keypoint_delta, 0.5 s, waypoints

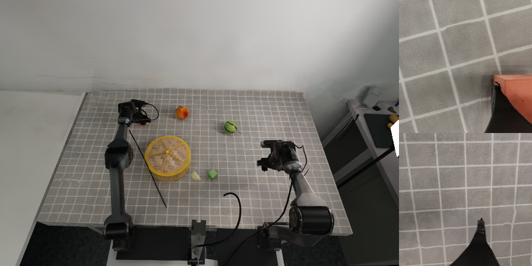R 340 886 419, 11 99 12, 99 -11 -3, 53. L -299 1003 752, 9 94 34, 97 0 -24, 29. Camera 1023, 2 83 56, 100 -3 0

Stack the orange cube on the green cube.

R500500500495500498504499498 L499500499493499505507499501
